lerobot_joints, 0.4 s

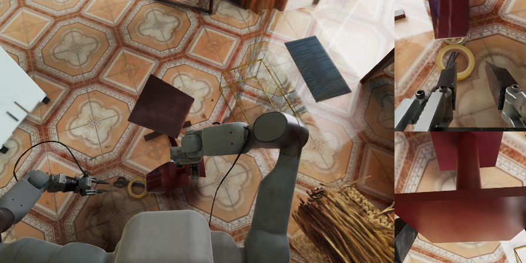R joints 44 76 -108 99 75 -41 -19, 398 -51 277, 0 0 -100, 100 6 0, 97. L joints 4 -18 80 -67 -47 -39 55, 335 351 211, 5 -77 -64, -100 -5 -1, 31. Camera 40 -46 1511, 40 -2 -92, -3 -100 1
{"right_j1.pos": 43.7, "right_j2.pos": 75.5, "right_j3.pos": -107.9, "right_j4.pos": 99.3, "right_j5.pos": 75.0, "right_j6.pos": -40.9, "right_j7.pos": -19.3, "right_grip.pos": 96, "left_j1.pos": 3.7, "left_j2.pos": -18.0, "left_j3.pos": 79.6, "left_j4.pos": -67.0, "left_j5.pos": -46.8, "left_j6.pos": -39.2, "left_j7.pos": 55.3, "left_grip.pos": 30}

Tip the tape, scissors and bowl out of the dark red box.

{"right_j1.pos": 49.3, "right_j2.pos": 76.9, "right_j3.pos": -114.8, "right_j4.pos": 100.6, "right_j5.pos": 77.1, "right_j6.pos": -36.2, "right_j7.pos": -20.5, "right_grip.pos": 55, "left_j1.pos": 7.0, "left_j2.pos": -17.9, "left_j3.pos": 75.0, "left_j4.pos": -67.2, "left_j5.pos": -46.1, "left_j6.pos": -38.5, "left_j7.pos": 56.6, "left_grip.pos": 32}
